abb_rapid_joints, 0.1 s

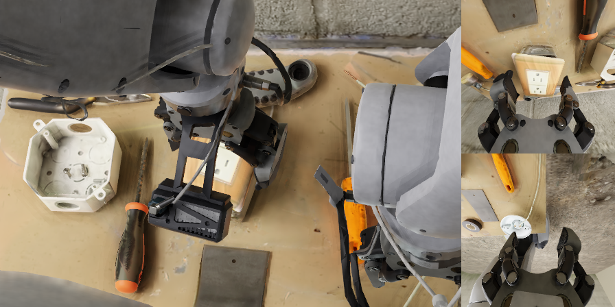R joints 34 -68 -68 -118 83 31 1, 281 -191 126, 0 0 -100, -5 -100 0, 83. L joints 2 -100 49 -48 123 -28 40, 430 10 41, 0 1 -100, 20 98 0, 87. Camera -4 -180 979, 41 18 -89, 11 -98 -14
T_ROB_R: MoveAbsJ [33.5,-67.6,-67.8,-118.3,83.5,31.3,1.1], vmax, fine, tool0;
T_ROB_R: g_MoveTo 82.6;
T_ROB_L: MoveAbsJ [2.3,-100.4,49.0,-47.7,122.9,-28.0,39.6], vmax, fine, tool0;
T_ROB_L: g_MoveTo 87.3;

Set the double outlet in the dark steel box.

T_ROB_R: g_MoveTo 83.6;
T_ROB_L: MoveAbsJ [-1.1,-98.7,47.9,-52.4,122.1,-29.4,39.1], vmax, fine, tool0;
T_ROB_L: g_MoveTo 87.9;
